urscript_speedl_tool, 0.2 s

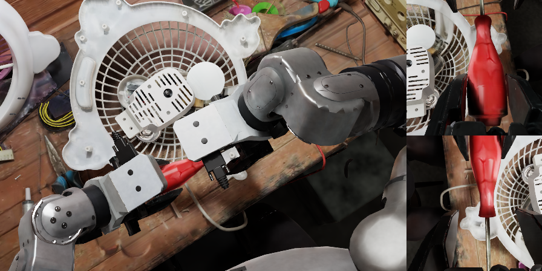R 16 599 122, -37 90 -21, -45 3 89, 51. L -45 626 91, 69 63 37, 43 5 -90, 33. Camera 782, 0 97 23, 100 0 0

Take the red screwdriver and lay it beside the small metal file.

speedl(in_tool([-0.005, 0.001, 0.035, -0.01, -0.01, -0.01]), a=5) # right
rq_move(92) # right
speedl(in_tool([0.000, 0.000, 0.000, 0.00, 0.00, 0.00]), a=5) # left
rq_move(202) # left
